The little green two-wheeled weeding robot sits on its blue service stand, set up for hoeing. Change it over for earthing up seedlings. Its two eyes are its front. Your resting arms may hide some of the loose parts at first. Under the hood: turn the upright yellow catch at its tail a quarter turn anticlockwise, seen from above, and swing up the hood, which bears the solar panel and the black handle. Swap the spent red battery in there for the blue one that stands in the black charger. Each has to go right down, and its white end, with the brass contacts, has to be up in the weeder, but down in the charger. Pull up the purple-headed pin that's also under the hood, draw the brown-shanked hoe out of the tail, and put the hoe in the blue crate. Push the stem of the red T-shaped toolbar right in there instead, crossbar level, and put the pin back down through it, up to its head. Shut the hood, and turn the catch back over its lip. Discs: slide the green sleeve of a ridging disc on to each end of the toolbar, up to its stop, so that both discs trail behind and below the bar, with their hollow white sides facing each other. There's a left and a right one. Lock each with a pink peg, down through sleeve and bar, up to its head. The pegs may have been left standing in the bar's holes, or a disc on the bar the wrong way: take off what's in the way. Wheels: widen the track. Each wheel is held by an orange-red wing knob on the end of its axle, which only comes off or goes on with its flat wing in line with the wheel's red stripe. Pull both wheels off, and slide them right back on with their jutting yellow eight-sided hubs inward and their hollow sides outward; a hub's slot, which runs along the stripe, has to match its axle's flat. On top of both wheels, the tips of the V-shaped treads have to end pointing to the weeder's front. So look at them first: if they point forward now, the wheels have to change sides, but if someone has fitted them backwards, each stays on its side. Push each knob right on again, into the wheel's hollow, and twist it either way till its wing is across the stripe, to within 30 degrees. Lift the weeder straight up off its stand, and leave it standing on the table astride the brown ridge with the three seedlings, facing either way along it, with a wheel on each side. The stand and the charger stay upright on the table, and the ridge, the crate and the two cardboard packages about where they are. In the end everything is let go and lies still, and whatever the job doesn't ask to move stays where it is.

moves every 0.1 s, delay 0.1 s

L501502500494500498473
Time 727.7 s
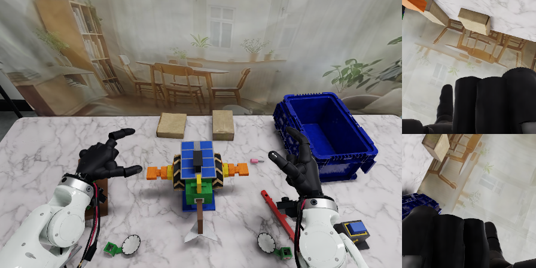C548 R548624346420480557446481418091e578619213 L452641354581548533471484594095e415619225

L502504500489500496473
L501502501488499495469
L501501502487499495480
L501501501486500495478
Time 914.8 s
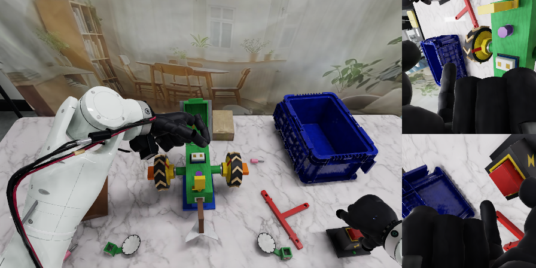C548 R601657312517599503514500401040e611588199 L502611341586526456516568572038e431614261

R501498502
R500498501
hold
hold
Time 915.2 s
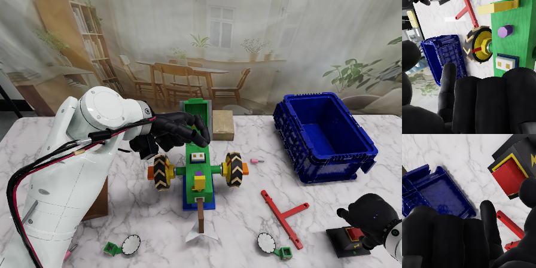C548 R601656313517598504514501401040e611588199 L502611341586526456516568572038e431614262

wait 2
R486496500502497503493 L498500501504503501500
R472492500503493506493 L497499502509506502500
R466491499503492508500 L497499503511506503500
R465494497503490504500 L497500502511506503500
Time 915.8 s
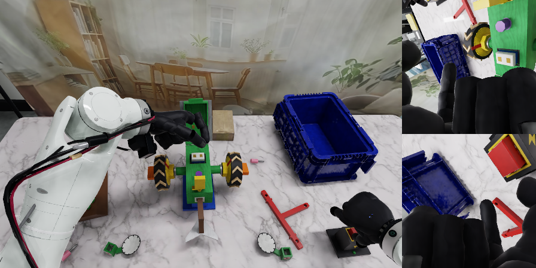C548 R593653313510599508521506402038e611587199 L501610341583533454519561577038e430614262

R464497496504488500500 L497500502512507503500
R469499496504490499500 L498499502510506502500
R468500496504490498500 L498500502510506502500
R464499496504488497500 L497501502512507503500
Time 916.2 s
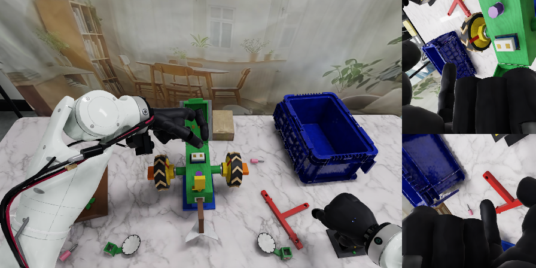C548 R580652312510598516535512407038e612586199 L500610342577543453524548584038e428613262

R468499496503489498500 L498501502510506502500
R469498497504489497500 L499502502509507502495
R466499497506487496500 L499502502510508503495
R469499497504489497500e500504505 L498502502508507503500
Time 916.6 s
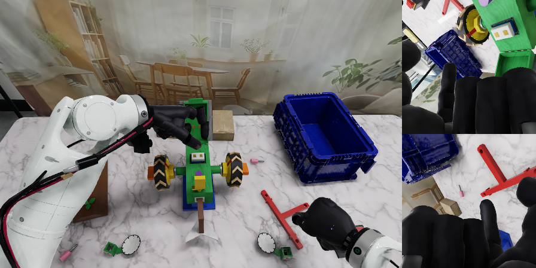C548 R567651311511596525551515416038e613586201 L500611343570553453532536588037e426613262

R469500497504489497500e500506506 L499503501508508502500
R465499497506487496500 L499504501509509502500
R469499497504489497500 L499503501508508502500
R469499497504489497500 L500503501508508502500
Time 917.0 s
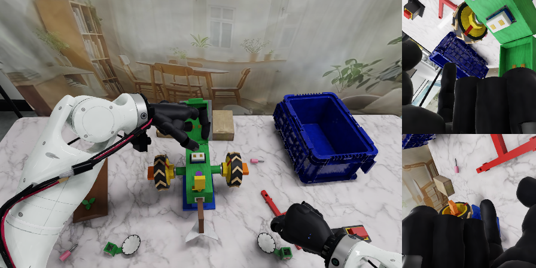C548 R555651309512594532565517426037e614587205 L499612343563561452541527587037e425611263

R466499497505487495500 L501504501509510503500
R470499496504489497500 L500505501507508503500
R469498497504489497500 L500505501507509503500
R465499497505487495500 L500506501508511503500
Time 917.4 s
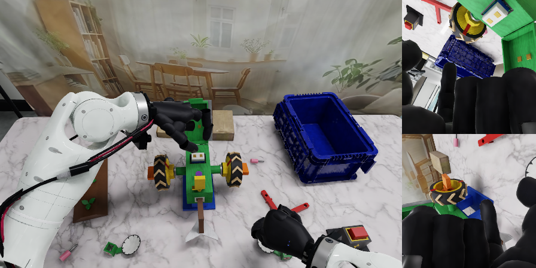C548 R544651308512591541577517438037e613590209 L500613343554569451552519584037e424610265

R469498497505489497500 L501504501506509502500
R469498497505489497500 L501504501507509502500
R466499497505487496500 L501505501508511503500
R470499498504489497500 L501505501506509503500
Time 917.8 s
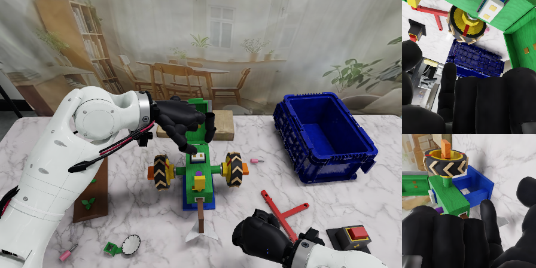C548 R530650307510586550587516454037e612595213 L500615343544576452563512576037e424607268

R470499499505489496500 L501506501507509502500
R466499498506487495500 L502507500508512503500
R472499498504490497500 L502506500506509503500
R472499499504489496500 L503504501506510503500
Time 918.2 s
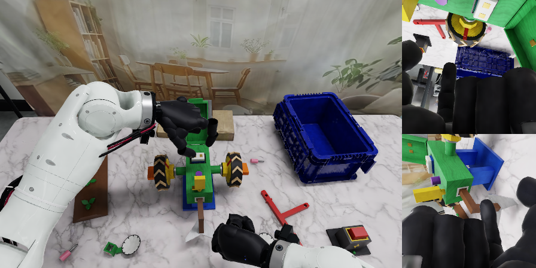C548 R519650306506582557594514469037e608600219 L500618344534582454573508568037e424605271

R467499499506486495500 L503507500508513503500
R474498499504490497500 L502505501506509502500e494489509
R476499500504490496500 L502505500506509502500e492487509
R471499502507486494500 L500509499509513505500
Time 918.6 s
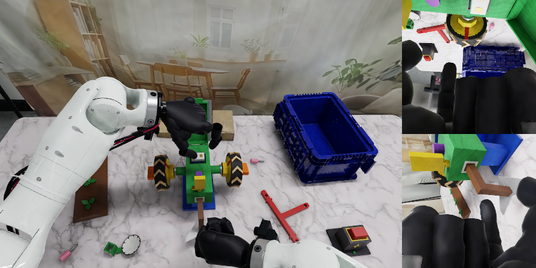C548 R509650306502578563599509486037e605604225 L501620344525587458582503557037e423601275

R473497507509484494500 L501511498510515505500
R482497511509484493500 L503510498510514504500
R492498509505491495500 L498513498511513505500
R497499504501497499500e503496513 L497515497511513506500e482464516
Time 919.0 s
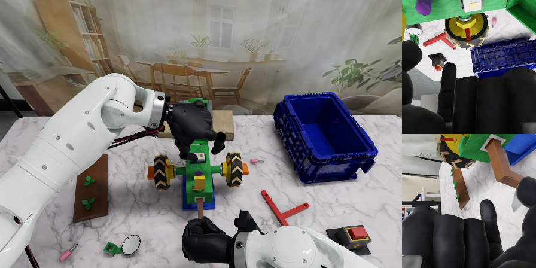C548 R501648309495570571600501506037e603606233 L503623343514594469592500540037e418593279

R498501500e504495508 L496516494508509505500e486477507
L495514494506503504500
L496511493505501502500
L499508493504501501500
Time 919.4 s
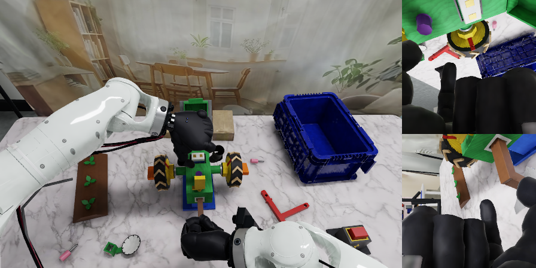C548 R500648309494571571600501507037e604605236 L501628341507597478594501533037e413586281

L499508494503501501500e490489500
L499507494e489485502
L496507495503501502500
L498507496504501501500
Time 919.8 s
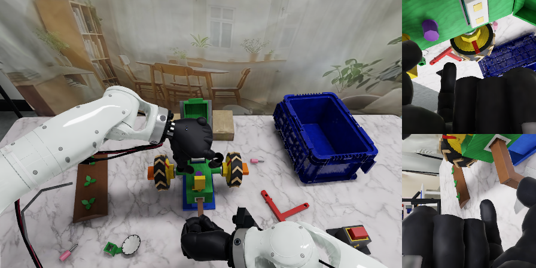C548 R500649309494571571600501507037e604605236 L501631340505598482595501532037e410584281

Re504496505 L500504496
Re504496505 L500503497e497493502
Le498492503
hold
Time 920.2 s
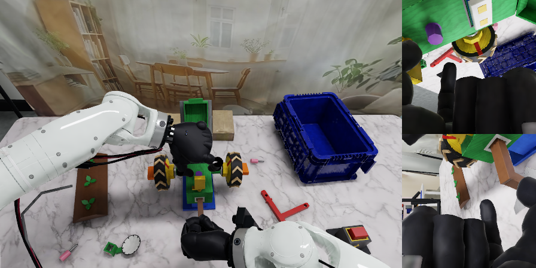C548 R500649309494570571600501507037e604604237 L501632339505599484595500532037e408583280

hold
hold
hold
hold
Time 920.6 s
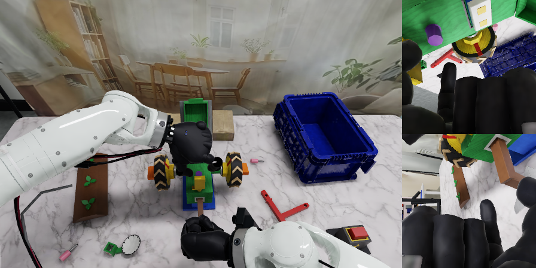C548 R500649309494571571600501507037e604604237 L500632339505599484595500532037e408582281

hold
L500510500
L500519500
L499523500
